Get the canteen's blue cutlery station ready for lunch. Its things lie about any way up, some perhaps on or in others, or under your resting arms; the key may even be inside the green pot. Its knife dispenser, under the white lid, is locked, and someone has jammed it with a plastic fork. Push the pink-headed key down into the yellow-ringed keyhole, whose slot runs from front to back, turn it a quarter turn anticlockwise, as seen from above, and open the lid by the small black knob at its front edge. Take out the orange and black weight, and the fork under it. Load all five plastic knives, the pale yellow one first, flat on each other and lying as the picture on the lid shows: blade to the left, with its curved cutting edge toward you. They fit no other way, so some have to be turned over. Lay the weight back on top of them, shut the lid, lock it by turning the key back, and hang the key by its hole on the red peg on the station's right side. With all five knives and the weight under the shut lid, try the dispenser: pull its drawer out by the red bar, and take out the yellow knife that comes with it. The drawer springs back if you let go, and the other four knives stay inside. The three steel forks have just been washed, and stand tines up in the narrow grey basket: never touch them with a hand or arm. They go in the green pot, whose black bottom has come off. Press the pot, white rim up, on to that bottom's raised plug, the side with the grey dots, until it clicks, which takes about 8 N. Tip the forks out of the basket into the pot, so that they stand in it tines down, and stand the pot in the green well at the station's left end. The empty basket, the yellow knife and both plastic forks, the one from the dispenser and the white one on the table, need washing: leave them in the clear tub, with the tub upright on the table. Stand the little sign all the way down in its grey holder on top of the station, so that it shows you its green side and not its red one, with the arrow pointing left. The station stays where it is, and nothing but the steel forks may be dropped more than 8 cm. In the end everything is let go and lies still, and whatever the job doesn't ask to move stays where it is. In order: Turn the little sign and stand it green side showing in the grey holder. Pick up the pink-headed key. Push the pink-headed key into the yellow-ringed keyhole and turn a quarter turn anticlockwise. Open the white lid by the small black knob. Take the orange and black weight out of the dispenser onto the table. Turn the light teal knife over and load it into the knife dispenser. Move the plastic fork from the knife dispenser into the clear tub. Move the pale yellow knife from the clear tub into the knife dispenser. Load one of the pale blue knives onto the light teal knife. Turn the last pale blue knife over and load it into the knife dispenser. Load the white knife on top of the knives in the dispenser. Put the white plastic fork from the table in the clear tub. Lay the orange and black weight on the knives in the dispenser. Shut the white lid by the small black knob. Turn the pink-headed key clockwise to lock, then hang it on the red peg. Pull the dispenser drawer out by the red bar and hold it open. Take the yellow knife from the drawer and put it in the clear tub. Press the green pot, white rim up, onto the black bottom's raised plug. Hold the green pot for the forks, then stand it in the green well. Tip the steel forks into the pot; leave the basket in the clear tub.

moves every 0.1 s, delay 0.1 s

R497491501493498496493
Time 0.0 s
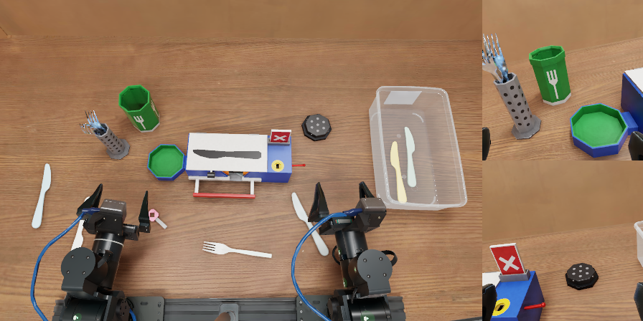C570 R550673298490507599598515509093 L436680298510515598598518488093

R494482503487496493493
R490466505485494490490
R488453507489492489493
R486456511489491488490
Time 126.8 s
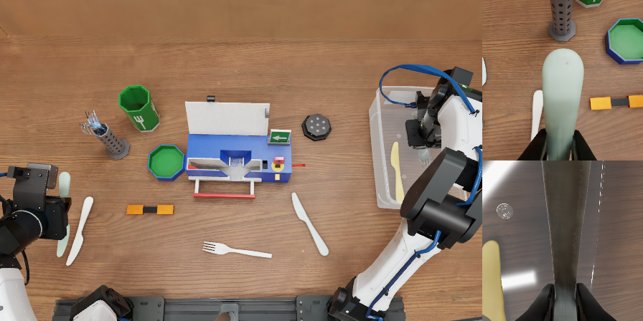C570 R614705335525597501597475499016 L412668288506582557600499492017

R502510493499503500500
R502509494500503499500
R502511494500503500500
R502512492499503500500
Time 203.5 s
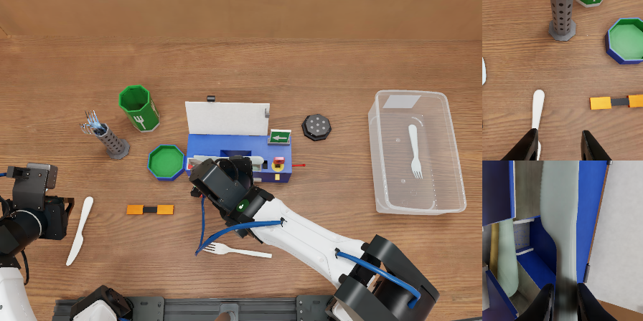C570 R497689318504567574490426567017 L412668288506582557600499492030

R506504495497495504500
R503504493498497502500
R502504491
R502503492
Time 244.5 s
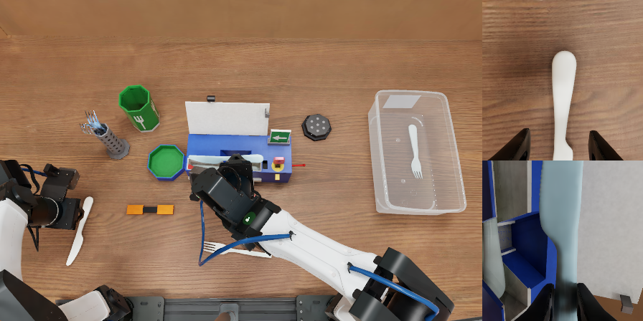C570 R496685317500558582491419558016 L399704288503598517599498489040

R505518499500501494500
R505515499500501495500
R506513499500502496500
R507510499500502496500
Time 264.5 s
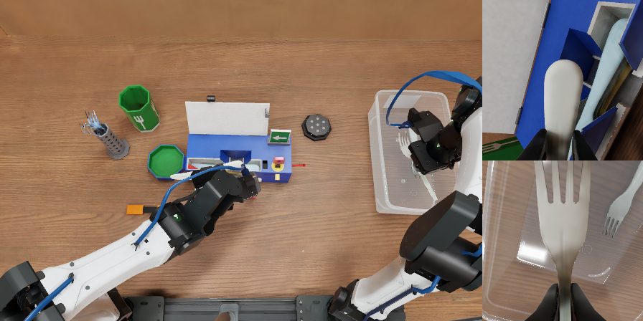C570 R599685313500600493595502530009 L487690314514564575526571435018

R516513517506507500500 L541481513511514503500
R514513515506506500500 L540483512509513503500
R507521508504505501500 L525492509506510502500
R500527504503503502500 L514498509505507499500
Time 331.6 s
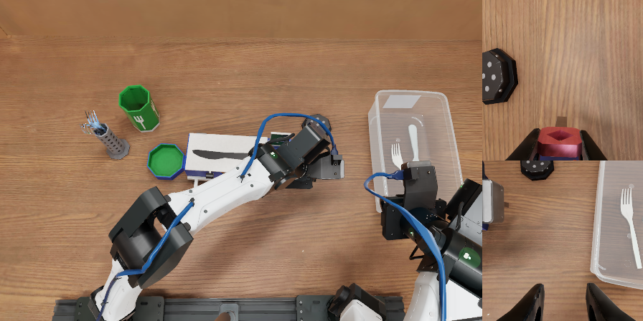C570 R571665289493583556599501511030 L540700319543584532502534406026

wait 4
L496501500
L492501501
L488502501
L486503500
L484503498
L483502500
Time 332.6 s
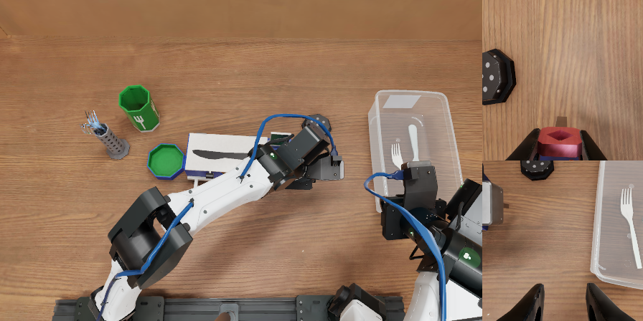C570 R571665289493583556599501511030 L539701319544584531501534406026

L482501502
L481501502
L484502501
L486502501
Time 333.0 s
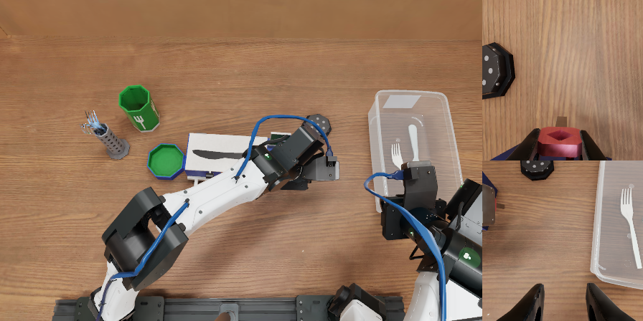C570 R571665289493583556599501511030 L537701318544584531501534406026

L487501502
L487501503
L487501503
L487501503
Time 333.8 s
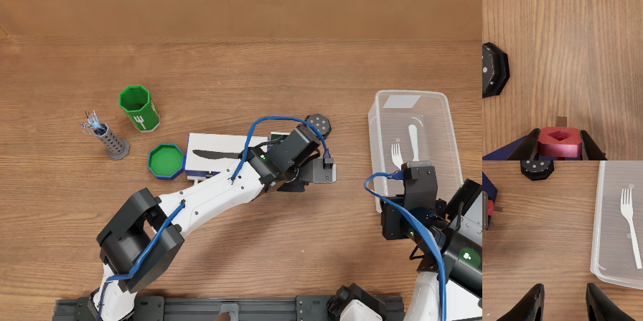C570 R571665289493583556599501511030 L536701317546584529499533405026

L492501506
L493501506501498502500
L493501506501498502500
L493501506
L493501506
L493501506501498502500
L493501506501498502500
L493501506501498502500
L493501506501498502500
L493501506501498502500
L495501505499499505500
L496501503496500508500
L500499504495501509500
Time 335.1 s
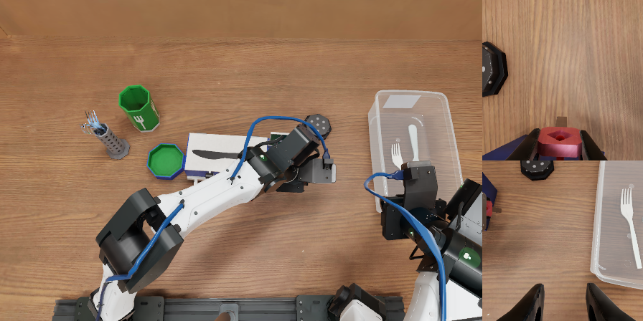C570 R571665289493583556599501511030 L535701316544586526498530405026

L507500508496501508500
L510499511497500507500
L510499511497500506500
L511499511497499506500
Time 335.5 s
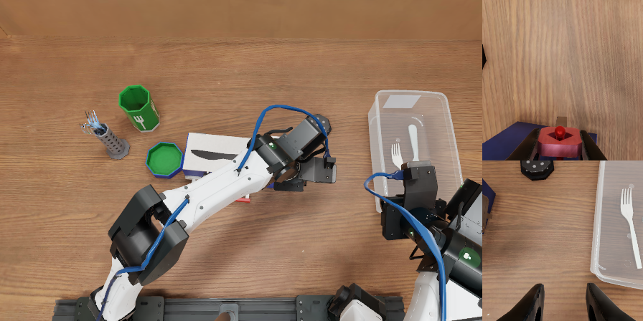C570 R571665289493583556599501511030 L533701314533593517493520402026

L512499511497499506500
L512499510498499505500
L513499510498498504500
L511499511499498504500
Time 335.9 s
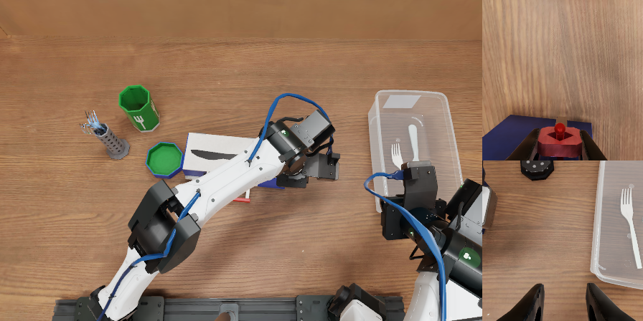C570 R571665289493583556599501511030 L532701314523597509491511401026

L511499511500498503500
L509499511
L507500511503498498500
L507500511503498498500
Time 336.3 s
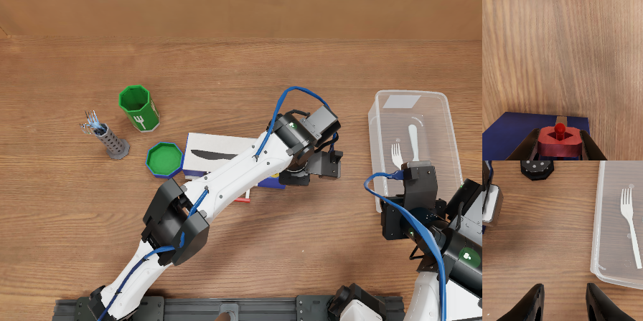C570 R571665289493583556599501511030 L532701314518598505491507401026

L507500510503498498500
L507500511504498498500
L507500511503498498500
L507500510503498498500
L507500510503498498500
L507500510503498498500
L506500510503498498500
L505499507503499499500
L504498503
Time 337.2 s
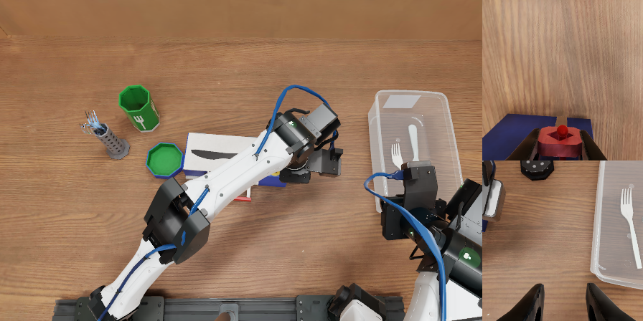C570 R571665289493583556599501511030 L532702316519598507492508401026

L503498501
L503498499
L503498498
L502498498
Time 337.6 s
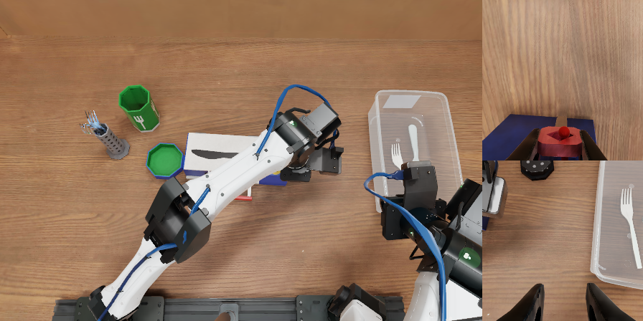C570 R571665289493583556599501511030 L532702317519598508492510401026

L502498498
L502498498
L502498498
L502498498
L502498498
L502498498
L502498498500500499517
L502498498500500499517
L501501495498500500510
L498505491496501501500
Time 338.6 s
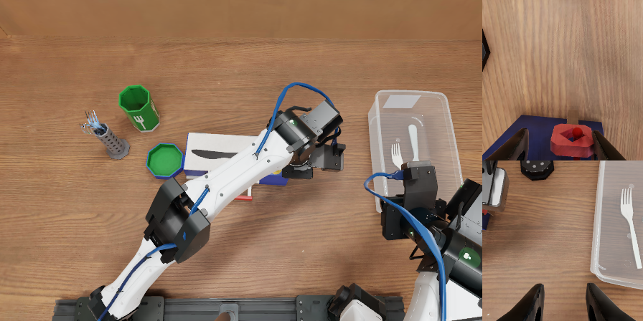C570 R571665289493583556599501511030 L534700319520597512493513401042

L498505491496501501500
L498505491496501501500
L495494491497501501500
L492483490497501501500
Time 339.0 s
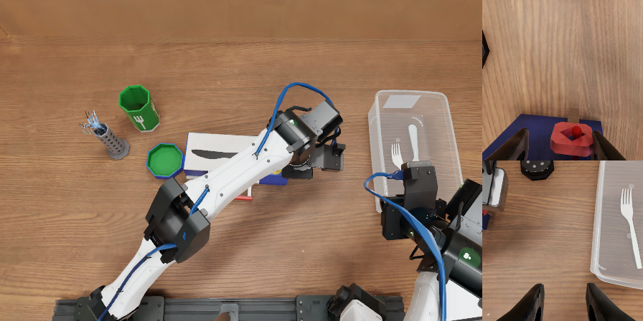C570 R571665289493583556599501511030 L533700319519598511493512401042

L492471492
L495461495500501497500
L498468499501501496500
L501479501501501496500
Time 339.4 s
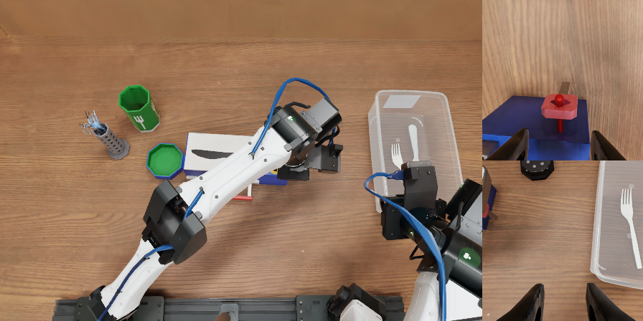C570 R571665289493583556599501511030 L530694316516598508493509401042

L501490500
L501496498
L502497498
L502497498
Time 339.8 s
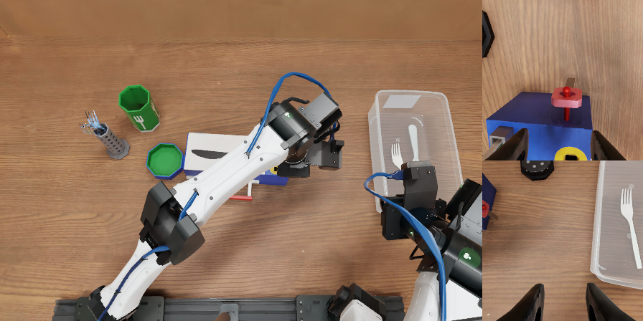C570 R571665289493583556599501511030 L529691317518598509494511401042

L502497498
L501497499
hold
hold
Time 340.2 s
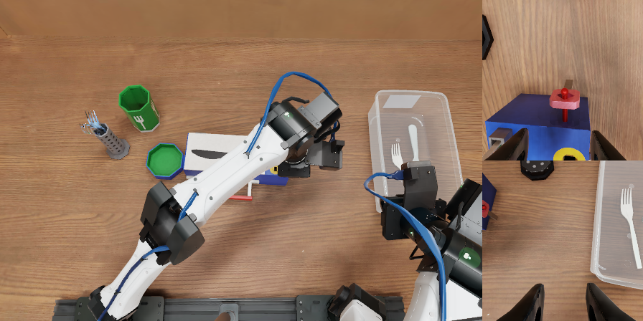C570 R571665289493583556599501511030 L530691316519598508493510401042

hold
hold
hold
L487493496503500498500
L475487491506500496500
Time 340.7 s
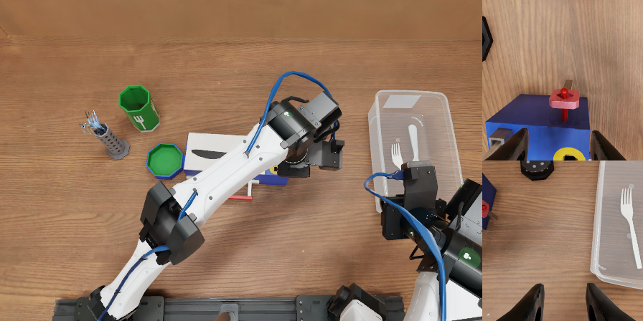C570 R571665289493583556599501511030 L530691316520598509492510401042

L462482486507501497500
L470488490505501499500
L469500490505501500494
L464513488505501501494
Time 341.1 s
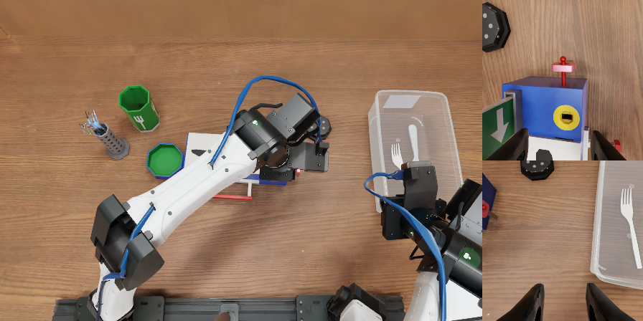C570 R571665289493583556599501511030 L522681313528594517493520402041

L454516483505501502500
L467510489504501502500
L468509490505501501500
L465516489506501500500
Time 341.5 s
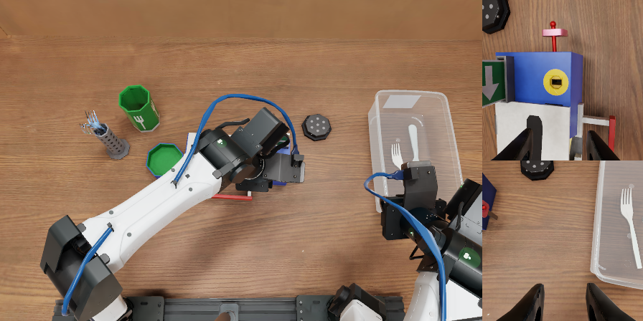C570 R571665289493583556599501511030 L511681310532592523493527404037

L454522484505501501500
L466518488503501502500
L468518488504501501494
L467523487505502500494
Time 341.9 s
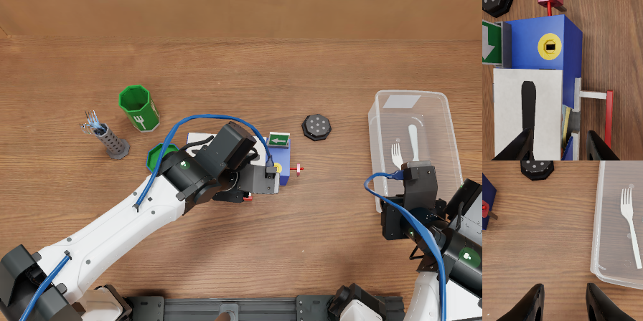C570 R571665289493583556599501511030 L500682307536588531494535407035

L457527482504502500500
L470522486502502501500
L472524485502503501500
L471530485503503500500
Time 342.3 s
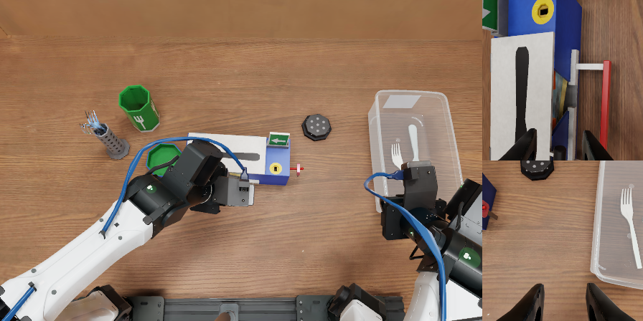C570 R571665289493583556599501511030 L490684304539584538495543410031

L461535481503502500500
L473529484
L477531485500503501500
L479534487500503500500
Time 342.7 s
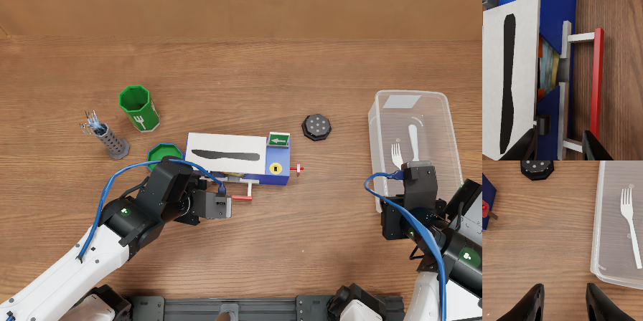C570 R571665289493583556599501511030 L480689301542579544496550413031

L476537484499503500500
L480534484499503501500
L486528486498503501500
L493527491497503501500
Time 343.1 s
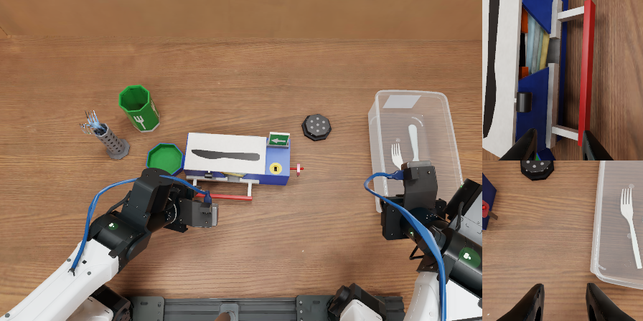C570 R571665289493583556599501511030 L473695298544576547497554416031

L499527494497502501500
L501528495495502502500
L499532493493501503500
L500531493493501503500
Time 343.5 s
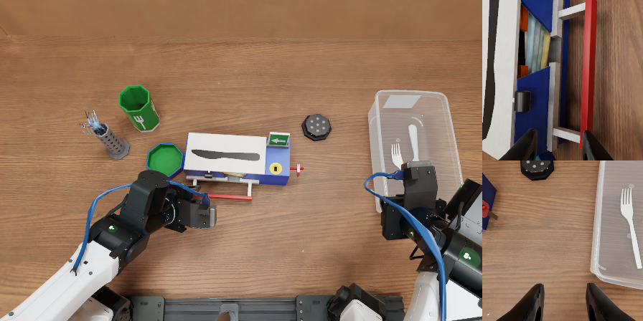C570 R571665289493583556599501511030 L473696300546574549496557418031

L500530492494501503500
L499531492493500503500
L499529491493500503500
L498527489493500503500
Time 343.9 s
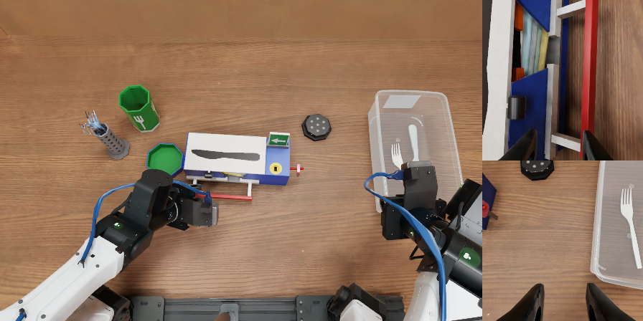C570 R571665289493583556599501511030 L474699301546574549496557418031

L497524489494500503500
L497523489494500503500
L497522489494500503500
L497522489494500503500
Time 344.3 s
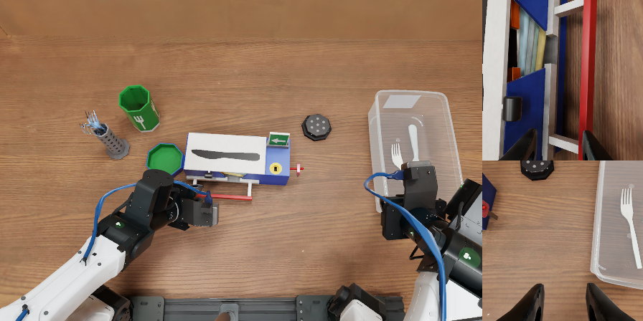C570 R571665289493583556599501511030 L474700301546574549496557418031

L497518491494500502500
L499510495497500501500
L501504498
L501502499
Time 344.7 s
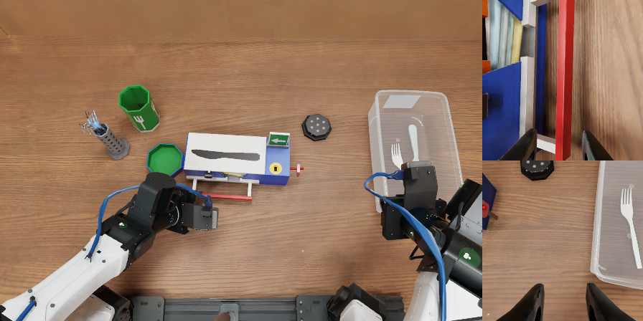C570 R571665289493583556599501511030 L473705299544577545495553415031

hold
hold
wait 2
L503505503
L506510505
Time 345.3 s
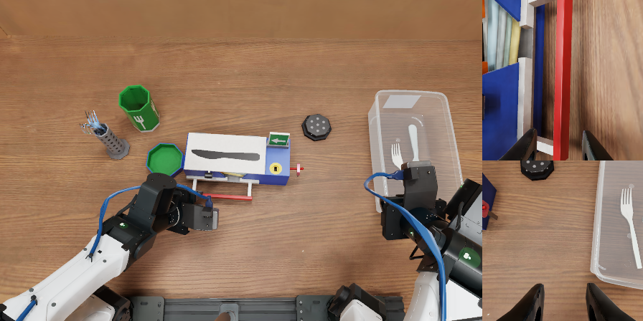C570 R571665289493583556599501511030 L474705299545577545495553415031

L505510503
L504510503
L504508505
L504509505
